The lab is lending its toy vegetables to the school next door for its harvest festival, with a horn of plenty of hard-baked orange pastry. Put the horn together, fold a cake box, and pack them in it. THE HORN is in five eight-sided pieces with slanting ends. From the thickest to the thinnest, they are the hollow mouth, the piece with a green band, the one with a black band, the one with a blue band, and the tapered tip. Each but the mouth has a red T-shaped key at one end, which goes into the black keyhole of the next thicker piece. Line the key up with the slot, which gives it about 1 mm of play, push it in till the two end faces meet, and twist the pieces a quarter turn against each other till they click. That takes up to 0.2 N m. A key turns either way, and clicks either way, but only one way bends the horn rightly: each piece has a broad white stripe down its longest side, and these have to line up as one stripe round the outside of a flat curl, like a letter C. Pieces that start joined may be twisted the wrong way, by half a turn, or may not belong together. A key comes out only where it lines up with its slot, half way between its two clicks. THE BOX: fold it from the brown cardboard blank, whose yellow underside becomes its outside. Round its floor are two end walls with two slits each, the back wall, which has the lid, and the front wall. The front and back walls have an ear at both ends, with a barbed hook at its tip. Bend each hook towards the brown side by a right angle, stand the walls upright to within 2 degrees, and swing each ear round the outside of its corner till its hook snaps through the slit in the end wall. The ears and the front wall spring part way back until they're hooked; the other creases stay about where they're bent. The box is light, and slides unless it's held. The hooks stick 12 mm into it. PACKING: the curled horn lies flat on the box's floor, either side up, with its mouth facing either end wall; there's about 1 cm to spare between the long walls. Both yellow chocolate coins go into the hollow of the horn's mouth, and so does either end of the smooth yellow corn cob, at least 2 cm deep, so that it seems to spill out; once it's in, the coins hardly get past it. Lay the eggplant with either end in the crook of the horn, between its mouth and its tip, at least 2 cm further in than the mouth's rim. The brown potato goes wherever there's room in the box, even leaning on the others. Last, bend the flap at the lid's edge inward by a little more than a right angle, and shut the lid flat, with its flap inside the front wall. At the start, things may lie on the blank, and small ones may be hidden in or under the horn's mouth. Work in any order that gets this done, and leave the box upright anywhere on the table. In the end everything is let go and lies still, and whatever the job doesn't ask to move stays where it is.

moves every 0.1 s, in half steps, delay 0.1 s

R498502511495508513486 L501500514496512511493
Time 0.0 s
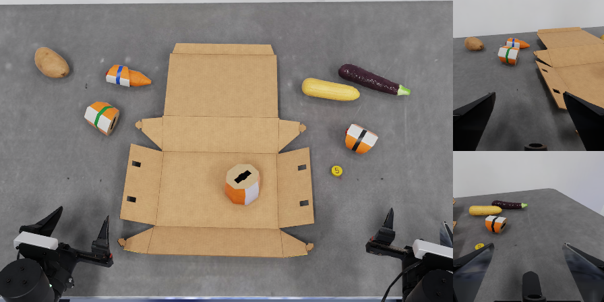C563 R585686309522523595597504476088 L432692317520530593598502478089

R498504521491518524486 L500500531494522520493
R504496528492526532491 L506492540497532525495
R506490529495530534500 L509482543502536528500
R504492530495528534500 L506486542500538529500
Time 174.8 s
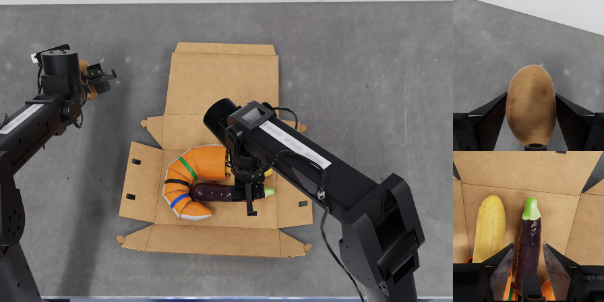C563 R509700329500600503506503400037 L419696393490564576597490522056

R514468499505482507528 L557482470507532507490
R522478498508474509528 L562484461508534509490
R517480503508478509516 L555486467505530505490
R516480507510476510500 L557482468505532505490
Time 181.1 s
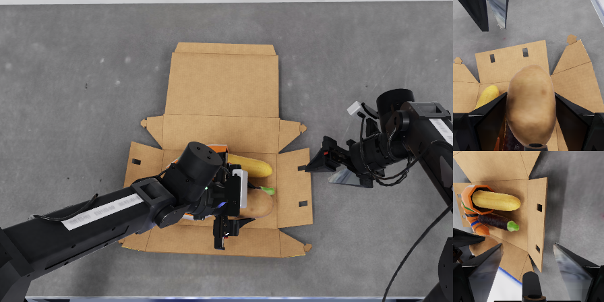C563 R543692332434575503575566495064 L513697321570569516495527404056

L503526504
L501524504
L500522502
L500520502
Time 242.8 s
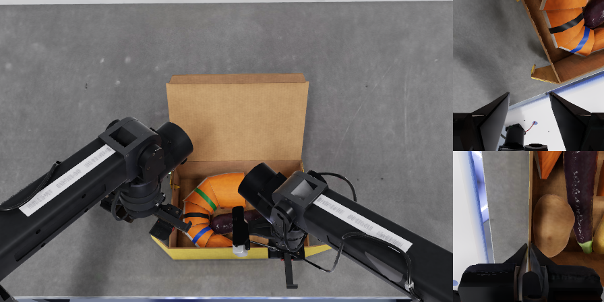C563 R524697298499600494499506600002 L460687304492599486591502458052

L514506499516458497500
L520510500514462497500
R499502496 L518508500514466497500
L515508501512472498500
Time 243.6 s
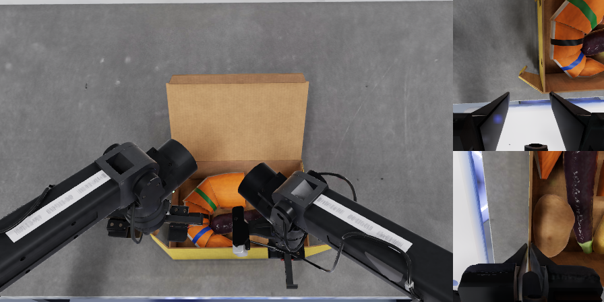C563 R524697298499600494499506600002 L466690301499600495600500496052

L502502508508488500500
L498502509506496501500
R499502496 L495500507
R499502496 L495500507
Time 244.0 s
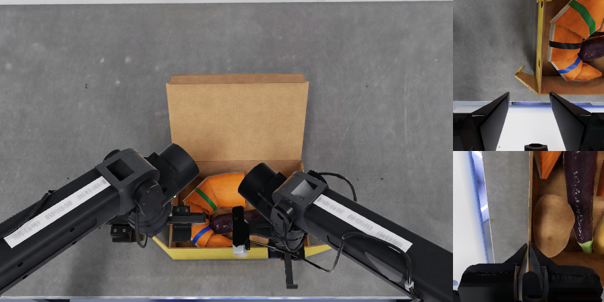C563 R524697298499600494499506600002 L467690300501600497600499501052

L496500509
R499502496 L497502507
R499502496 L499500504
R499502496
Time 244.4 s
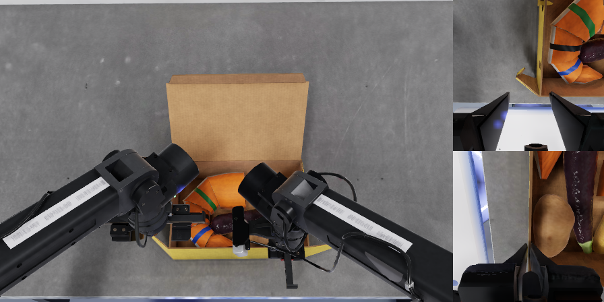C563 R524697298499600494499506600002 L467690301500600499600500501052

hold
hold
L502520502
R499502496 L505542503502500498500
R499502496 L505534503
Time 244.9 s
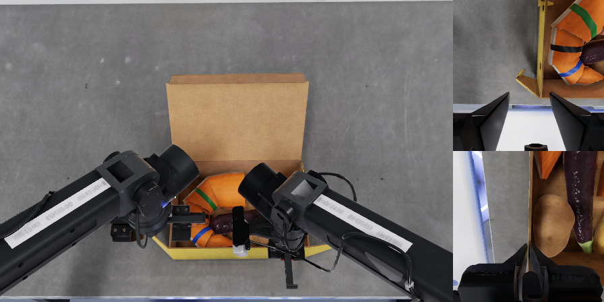C563 R524697298499600494499506600002 L467694301500600499600500501052

L505528505
R499502496 L505528503
L502532500
L502520502
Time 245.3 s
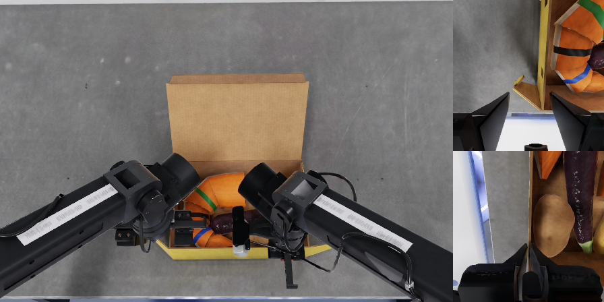C563 R524697298499600494499506600002 L467699302500600499600500501052

L502508502
hold
L504502499
L508500500
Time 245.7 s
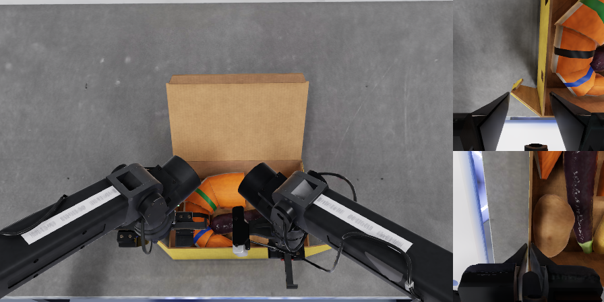C563 R524697298499600494499506600002 L467700302501600500600499501052

L510500500500502500494
L511500502500500500494
L509500504500500500491
L511498506500500498494
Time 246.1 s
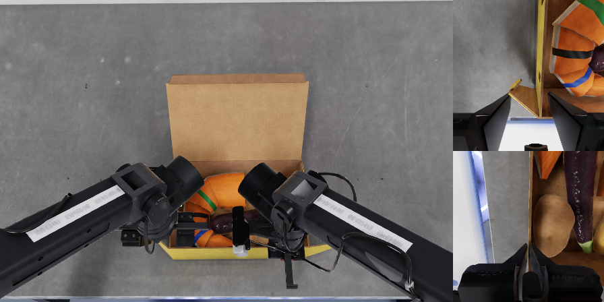C563 R524697298499600494499506600002 L468701302500600500600500500045

L511498506502500498490
L511498506502500498493
R499502496 L513498505499500496489
L513498505499500496492
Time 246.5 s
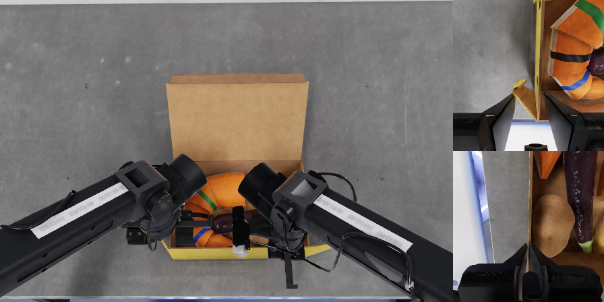C563 R524697298499600494499506600002 L469701303499600500600501500034

L515498503499500496488
L515498501499500496491
L512498500499500496487
L512498498499500496491
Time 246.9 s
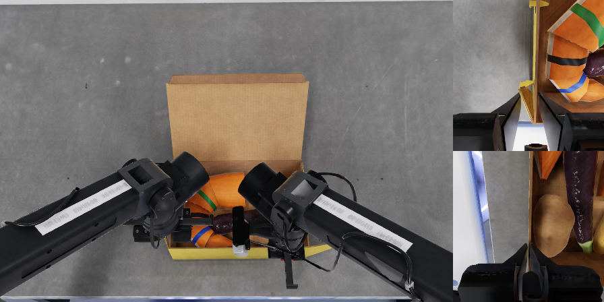C563 R524697298499600494499506600002 L470701304499600500600501500019

R499502496 L512498498499500496482
R499502496 L512498498499500496485
L506498499500498498495
L504498497
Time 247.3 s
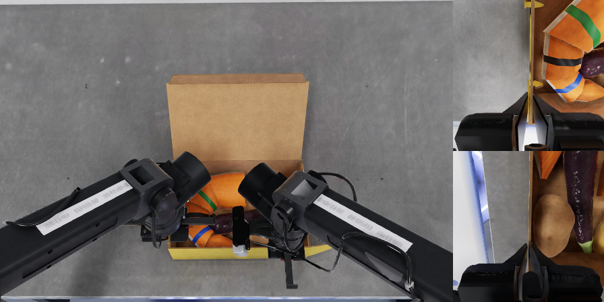C563 R524697298499600494499506600002 L471701304501600500600499500005

L504498497
L504498497
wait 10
R499502496500500498514
R499502496500500498510
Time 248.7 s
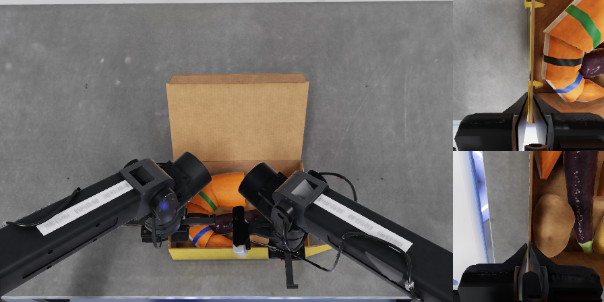C563 R524698297499600493499507600004 L471701304501600500600499501005

R502500500502498498507
R508496511507498495500
R508496509507500495500
R508496509507500495500
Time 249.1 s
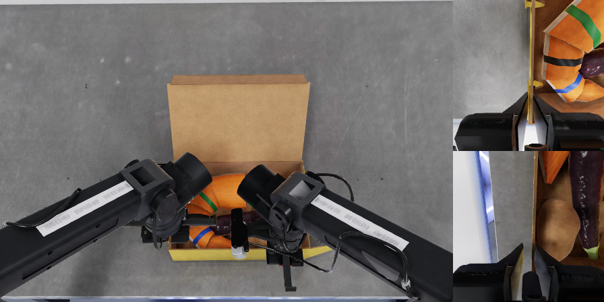C563 R523698296498600491499509600012 L471700304501600500600499501005

R506496509505500497500
R504496507
R503470505502504500500
R505442503500506500500
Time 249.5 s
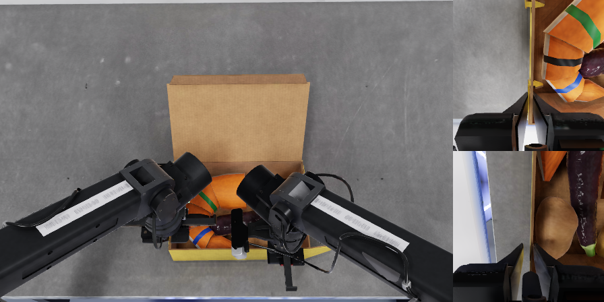C563 R523697297500600493499507600012 L471700304501600500600499501005

R510442500498516498508
R518460496495524497508
R524480497493534495505
R524486499493540497500
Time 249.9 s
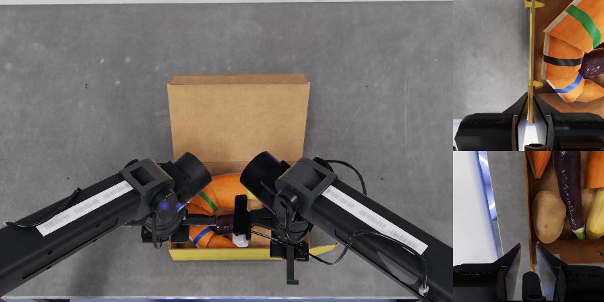C563 R526688298500600492512508599019 L471701304501600500600499501005

R522492498493544497500
R520494498493544497500
R520494498491544498500
R520494500491544498500
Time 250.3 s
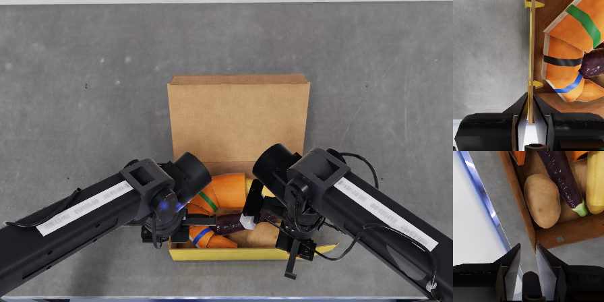C563 R530687298500599488538511592019 L471701304501600500600499501005

R520494498493544497500
R520494498493544497500
R520494498494546499500
R520494500493546497500
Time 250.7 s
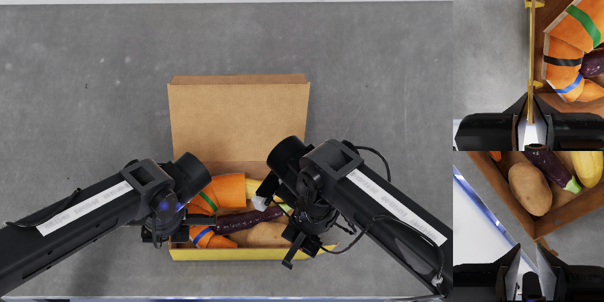C563 R534685298498599485562513577019 L471701304501600500600499501005

R520494500493544497500
R522494500493544497500
R522494500493544497500
R520494498493544497500
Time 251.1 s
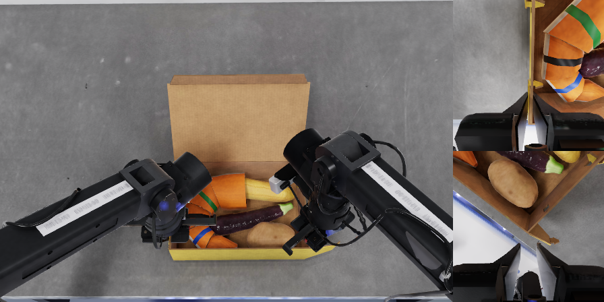C563 R539684299496598482581514557019 L471701304501600500600499501005

R520496498493544497500
R518496500493544497500
R516500501493546497500
R512502500493546497500
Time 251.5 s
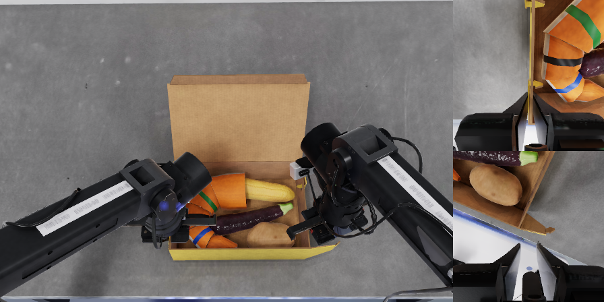C563 R542684299493598480592514536019 L471701304501600500600499501005

R511504502493544497500
R509504502493544497500
R509506502493544497500
R509506502493544495500
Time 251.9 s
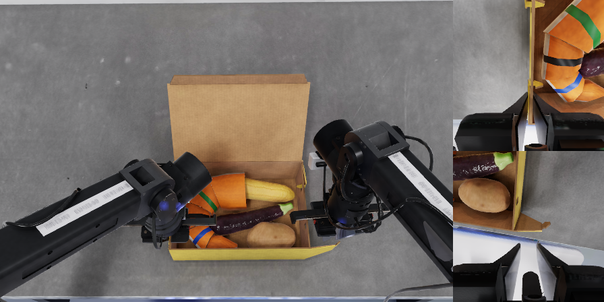C563 R544684299489597479599513505019 L471701304501600500600499501005

R507506505493544495500
R507508507493546497500
R507510507493546497500
R507510507493544495500
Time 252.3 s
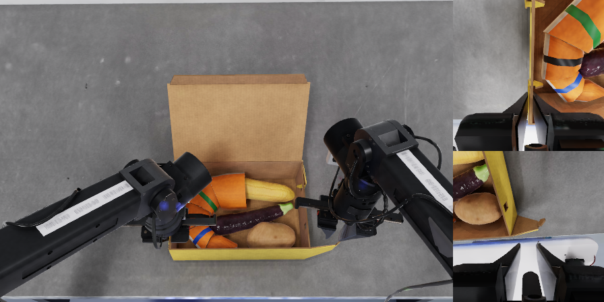C563 R546685300485596478597510477019 L471701304501600500600499501005

R507508507493544495500
R509508504493544495500
R509510504493546495500
R509508506493544495500
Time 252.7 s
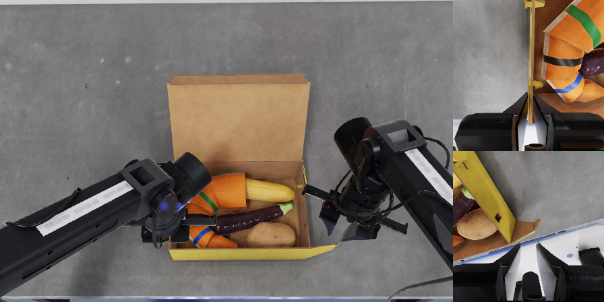C563 R547686300482596479589506455019 L471701304501600500600499501005

R507506507495544495500
R509506506495544495500
R509508506495546497500
R509508506495546497500
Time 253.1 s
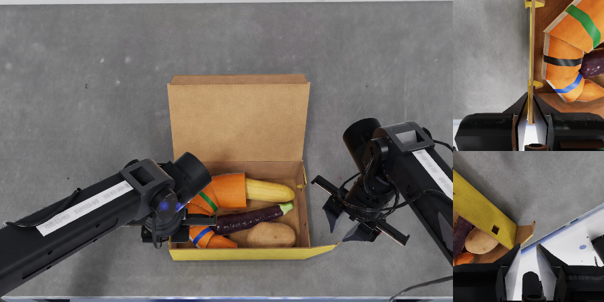C563 R549687301478596481571502429019 L471701304501600500600499501005

R505504503495530497500
R502502502498512498500
hold
hold
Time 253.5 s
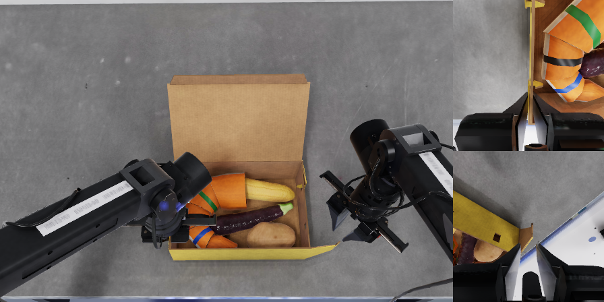C563 R549688301477595482562500421019 L471701304501600500600499501005

hold
R504502501
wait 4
R503522495
R506544489502498500500
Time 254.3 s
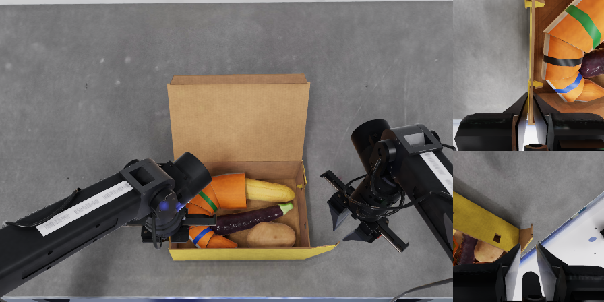C563 R550689301477595481561500421019 L471701304501600500600499501005

R506558491
R504556499
R501536506
R501514506
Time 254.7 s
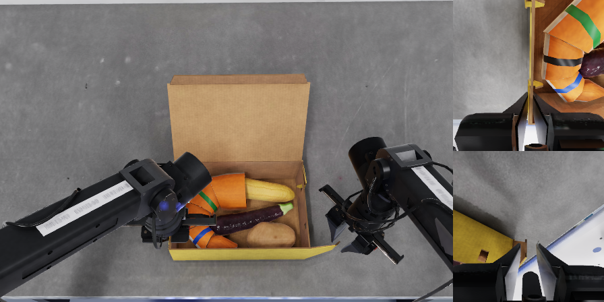C563 R551699299476595482561500421019 L471701304501600500600499501005

R501502504
R502500502500498500480
R502500500500498500480
R502500500500498500492
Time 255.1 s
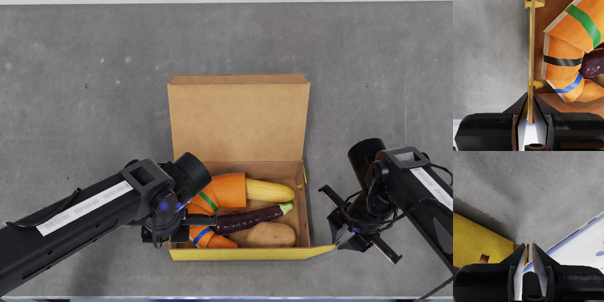C563 R550699300476595483562501421002 L471701304501600500600499501005

hold
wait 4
R500500502500484498498
R499500504500470498498
R499502506500460500498
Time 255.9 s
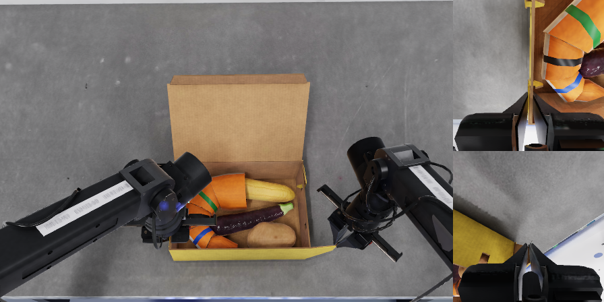C563 R550699300477595481566501425002 L471701304501600500600499501005

R499502506500458500498
R497502507500456500498
R497502507500456500498
R497502507500456500498
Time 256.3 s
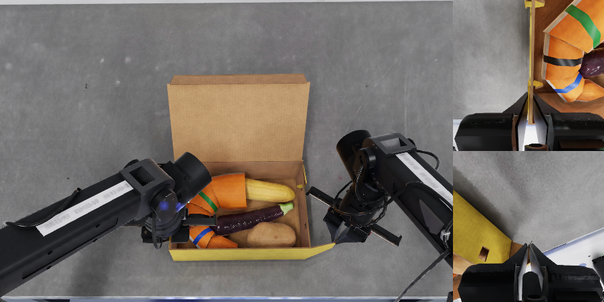C563 R550699302483595475585502448002 L471701304501600500600499501005

R497502507500456500498
R497502505500458500498
R497502505500458500498
R497502505500458500498
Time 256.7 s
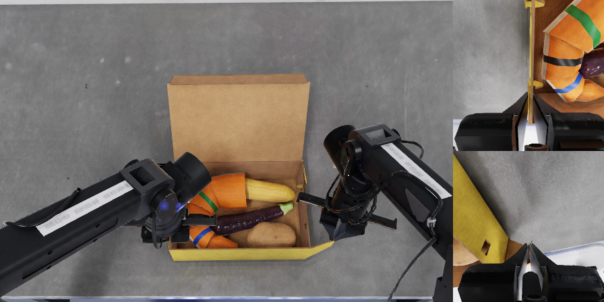C563 R549699303489595471596502472002 L471701304501600500600499501005

R497502505500456500498
R497502505500456500498
R495502507500456502498
R495502507500456502498
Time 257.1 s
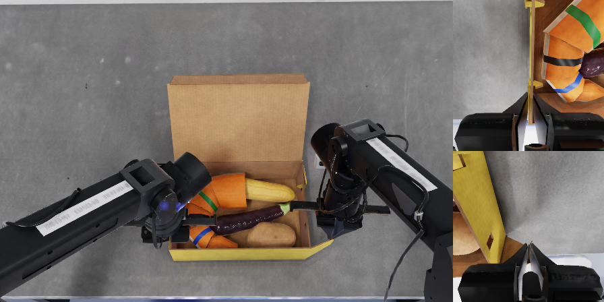C563 R548699304497595470600503499002 L471701304501600500600499501005

R495504505500456502498
R495504505500458502498
R493504505500458502498
R493502505500456502498
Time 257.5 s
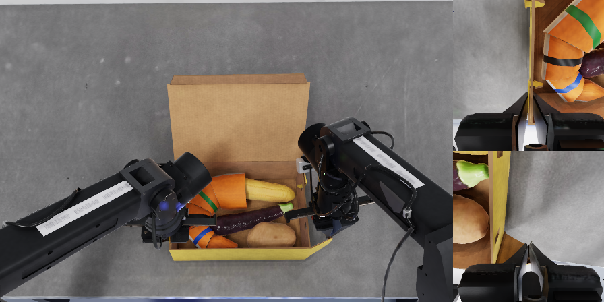C563 R547699305504595470597504526002 L471701304501600500600499501005

R493502505500456502498
R493502505500456502498
R493504505500456502498
R493504505500456502498
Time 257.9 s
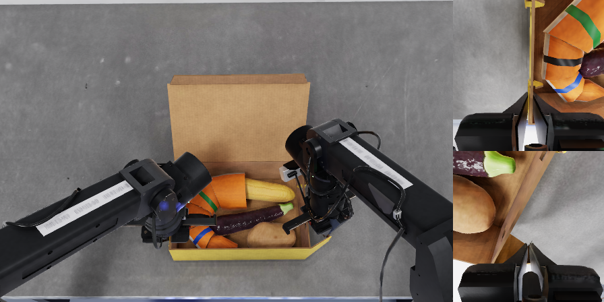C563 R545699305511595472588504548002 L471701304501600500600499501005

R493502505500456502498
R491504506500456502498
R491504506500456502498
R495504505500472502498
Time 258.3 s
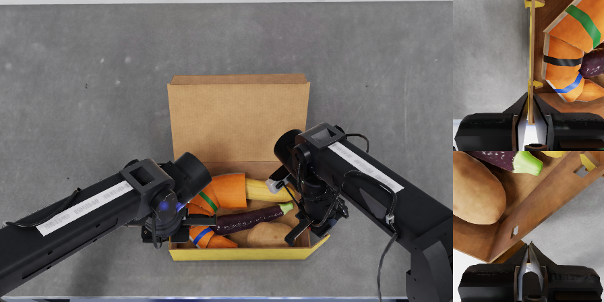C563 R544699306518595476569505572002 L471701304501600500600499501005

R496504503500488502498
R498504502
R498504502
R496504503
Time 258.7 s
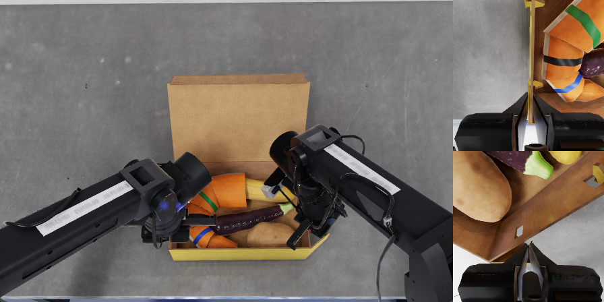C563 R544699306519595477566505575002 L471701304501600500600499501005

R498504502
R498504502
hold
R498502502500500502514
R498502502500500502509
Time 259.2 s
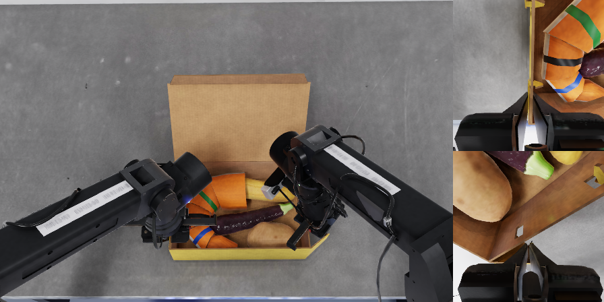C563 R544699306519595477565505576004 L471701304501600500600499501005

R496502503500502502506
R494500499
R493500497
R496498499
R496498499
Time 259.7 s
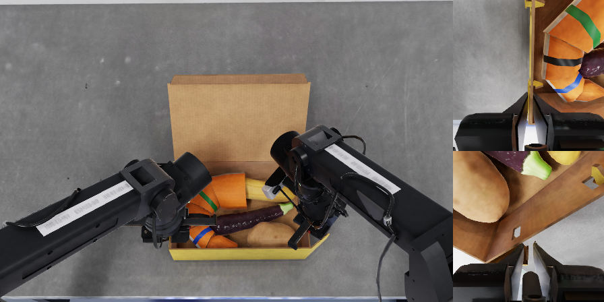C563 R544700306519596478565505576011 L471701304501600500600499501005

hold
R498472498
R500444498502504500500
R501444494504514501540
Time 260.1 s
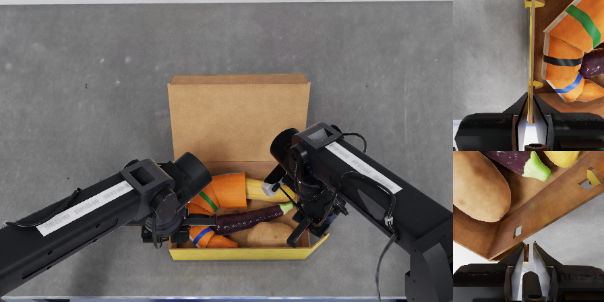C563 R543696307518596478566505575011 L471701304501600500600499501005

R500454490506522501540
R498474490507530503528
R496484491511536504509
R494490491513540505500
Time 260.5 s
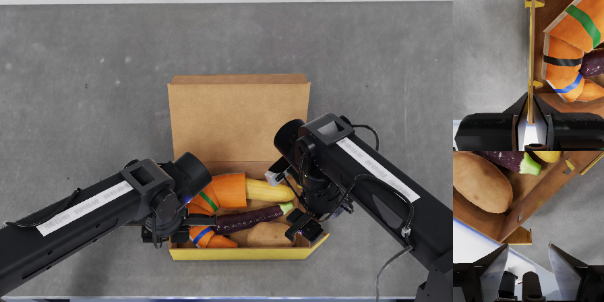C563 R543690305513597480577503564051 L471701304501600500600499501005

R493494495513540505500
R491496498513540505500
R493496497515542505500
R494494499515542505500
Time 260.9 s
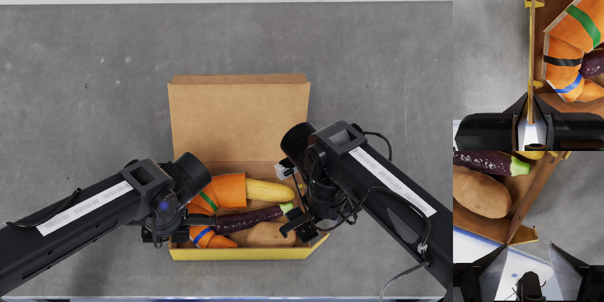C563 R542689304506599485590501543052 L471701304501600500600499501005

R492494500515542505500
R492494500515540505500
R494494499517542505500
R494494499517542505500
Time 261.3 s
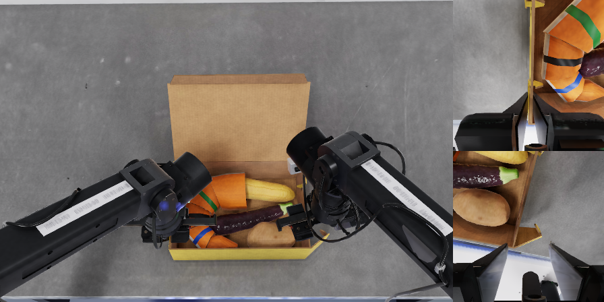C563 R541688303501600492598501519052 L471701304501600500600499501005

R494494499515542505500
R495496503511526504500
R497496505507512503500
R499498504
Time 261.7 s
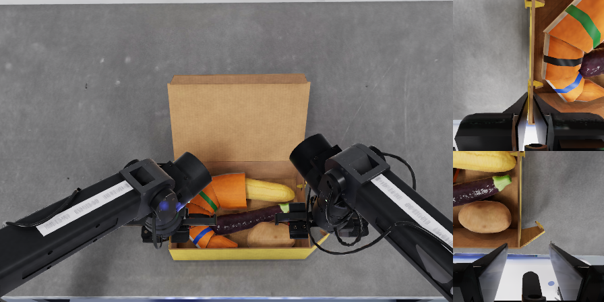C563 R540688302498600497600502501052 L471701304501600500600499501005

R501498504
R501498504
R501496504
R501498504
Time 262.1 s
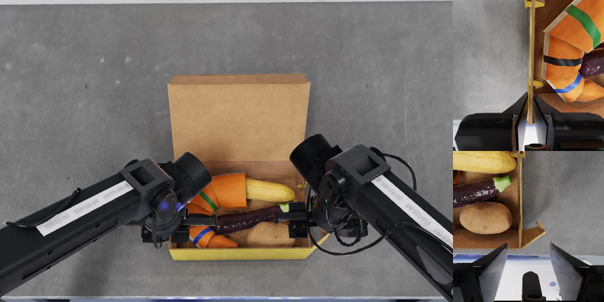C563 R540688302497600498600503501052 L471701304501600500600499501005

hold
hold
hold
hold
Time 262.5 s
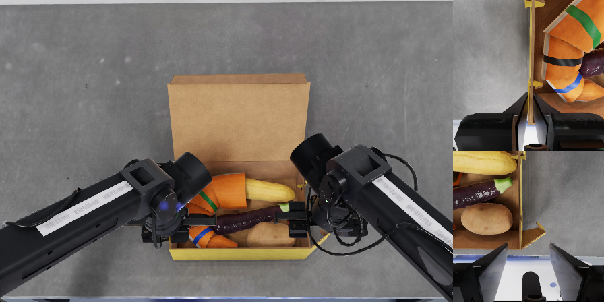C563 R540687303497600499600503501052 L471701304501600500600499501005

R505520497
R507542493
R505532495
R500528502
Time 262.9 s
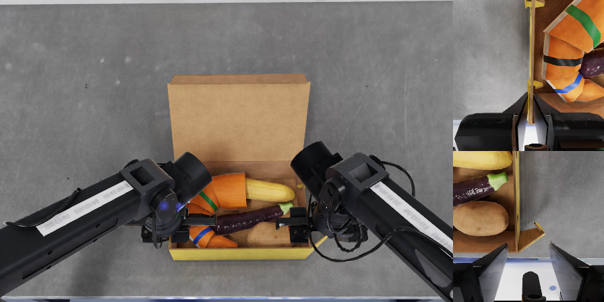C563 R541692301498600498600502501052 L471701304501600500600499501005

R500530502502502502500
R502534500
R498522502
R499510504
